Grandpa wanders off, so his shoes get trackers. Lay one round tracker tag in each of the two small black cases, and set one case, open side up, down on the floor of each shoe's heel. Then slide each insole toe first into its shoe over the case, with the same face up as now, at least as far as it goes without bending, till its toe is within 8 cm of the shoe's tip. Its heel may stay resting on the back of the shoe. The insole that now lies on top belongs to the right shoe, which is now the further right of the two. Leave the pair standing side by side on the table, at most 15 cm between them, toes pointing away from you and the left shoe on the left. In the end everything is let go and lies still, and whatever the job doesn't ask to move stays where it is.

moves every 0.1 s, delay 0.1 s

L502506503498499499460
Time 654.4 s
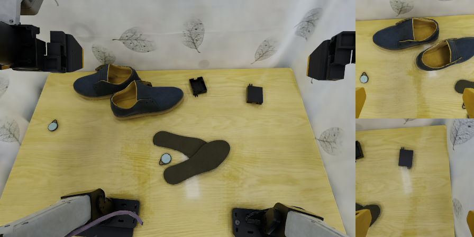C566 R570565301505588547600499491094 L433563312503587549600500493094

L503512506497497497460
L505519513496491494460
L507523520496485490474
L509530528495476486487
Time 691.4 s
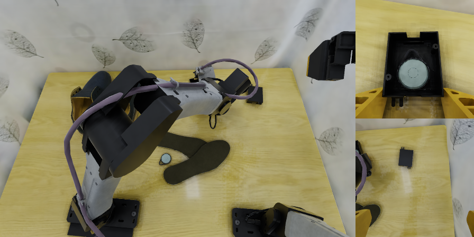C566 R570566301505588546600499491094 L513637338484572568598502522052

L489451499502501496490
L473441492501502495490
L451436485500504495490
L440442481499506495490
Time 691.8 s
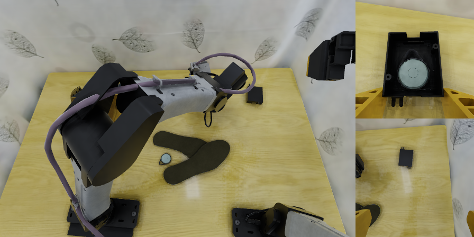C566 R570566301505588546600499491094 L503626336484574565598502521052

L435452477497508497490
L436458476495510497490
L437459474495512497490
L438460473495513497490
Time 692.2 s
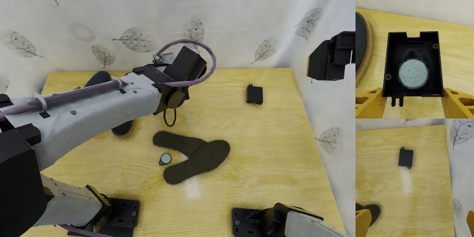C566 R570566301505588546600499491094 L478614329488578561598501517052

L439461473496514497490
L441463473496515497490
L441462475496517497490
L443461477496518497504
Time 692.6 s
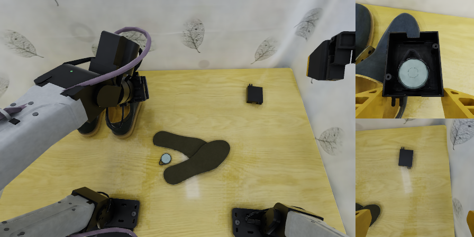C566 R570566301505588546600499491094 L452603320493583555599500513052

L442474478490519498500
L443480482487520498490
L446493484483521499490
L447505486480521500490
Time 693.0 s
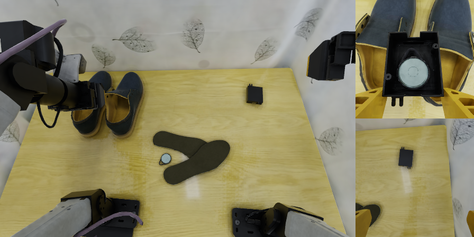C566 R570566301505588546600499491094 L426601310497594534600501507052

L462510489483519500490
L473509492488516500490
L488500498496512500504
L495492504501508500500
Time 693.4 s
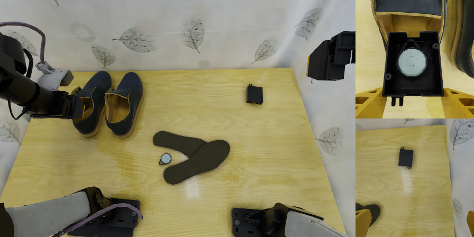C566 R570566301505588546600499491094 L415609304502599512600499494052

L499488507504505500490
L500487507504503500490
L501488506504501500490
L501488507504501500490
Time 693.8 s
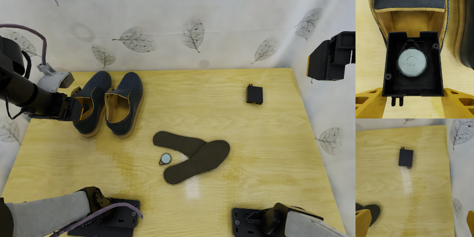C566 R570566301505588546600499491094 L414608304502599512599499490052

L501491506504500500504
L502494503
L502496501502500499490
L501496501
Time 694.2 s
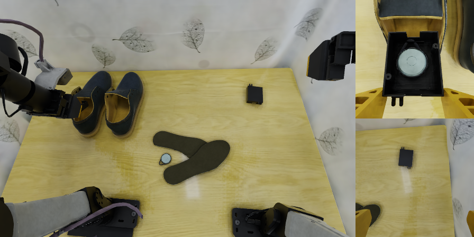C566 R570566301505588546600499491094 L414607306502599514599499489052

L501496501
L500497500
hold
L500499499500500501504
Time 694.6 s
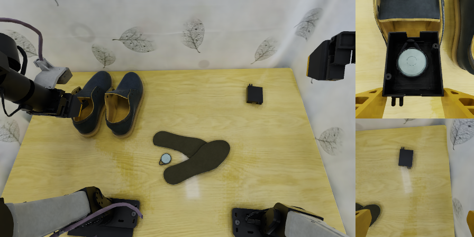C566 R570566301505588546600499491094 L415606306503599515599499489052

hold
L500500499500500500490
hold
L502505502497500501490
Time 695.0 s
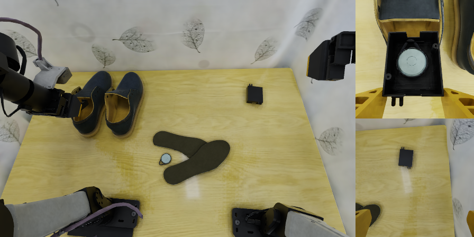C566 R570566301505588546600499491094 L415606306503599516599499489052

L504509504494499501490
L503520507489499501504
L502532510485498501500
L502539508487497501490
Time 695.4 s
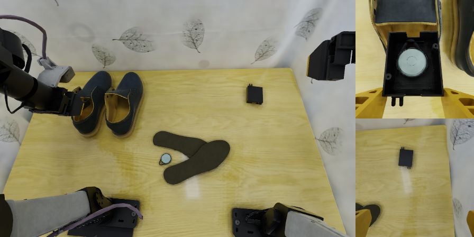C566 R570566301505588546600499491094 L416609308503600509599498488052

L502538507492497501490
L501530506497497501490
L502529502496498500504
L500523504498498500500
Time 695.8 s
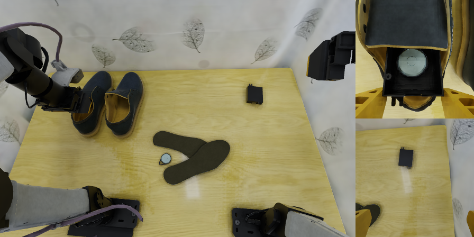C566 R570566301505588546600499491094 L416615312502600509599499490052

L499517506499498500490
L500515502498498499490
L502515498496498499490
L502515497496498499504
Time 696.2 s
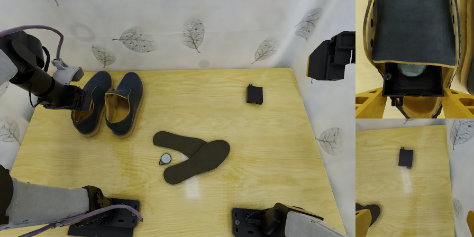C566 R570566301505588546600499491094 L415616315500599512600501491052

L503515496495498499500
L502515496495498499490
L502515496495499499490
L502513496496499499490
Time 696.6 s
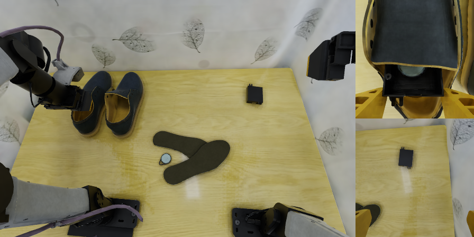C566 R570566301505588546600499491094 L415618315501599511600500492052

L502508496497500500504
L502504498
L501502499499500500490
hold
